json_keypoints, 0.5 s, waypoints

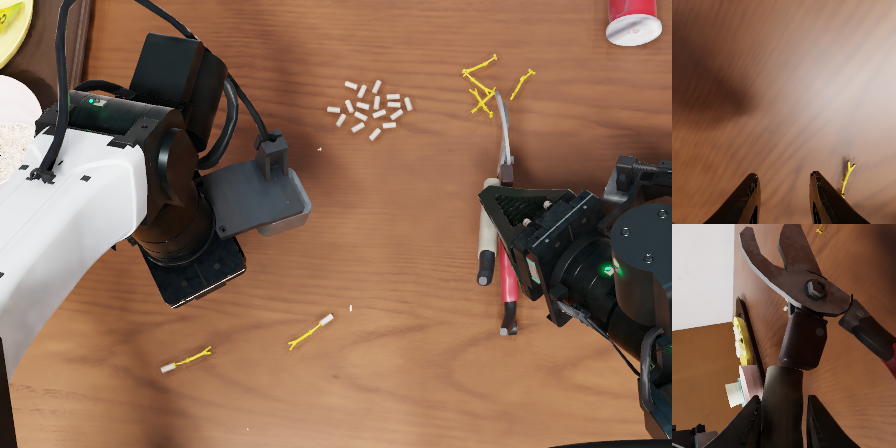R 310 -34 86, 66 65 -37, -29 -23 -93, 20. L 263 204 70, 4 1 -100, -86 -51 -4, 23. Camera -8 -1 868, 36 11 -93, 6 -99 -10
{"right": {"points": [230.5, -113.0, 130.7, 315.4, -29.8, 104.7, 303.8, -39.1, 67.7]}, "left": {"points": [258.0, 203.0, 190.1, 244.6, 193.0, 69.4, 281.4, 214.5, 71.0]}}

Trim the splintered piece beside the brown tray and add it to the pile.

{"right": {"points": [230.3, -113.0, 130.3, 312.3, -32.1, 95.1, 306.5, -36.8, 76.5]}, "left": {"points": [200.9, 238.3, 190.3, 193.8, 228.8, 69.0, 231.5, 248.0, 72.7]}}
